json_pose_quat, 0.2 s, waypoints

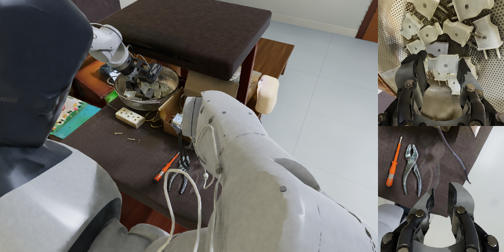R 358 -196 140, 39 14 -91, 34 -94 0, 19. L 588 192 70, 40 -20 -89, -92 -6 -39, 41. Camera -81 -367 714, 62 33 -71, 47 -88 0
{"right": {"position": [0.358, -0.196, 0.140], "rotation": [0.037, -0.962, -0.171, -0.211], "gripper": 0.019}, "left": {"position": [0.588, 0.192, 0.070], "rotation": [0.069, -0.695, 0.681, -0.219], "gripper": 0.041}}

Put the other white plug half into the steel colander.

{"right": {"gripper": 0.020}, "left": {"position": [0.593, 0.190, 0.061], "rotation": [0.070, -0.694, 0.681, -0.221], "gripper": 0.027}}
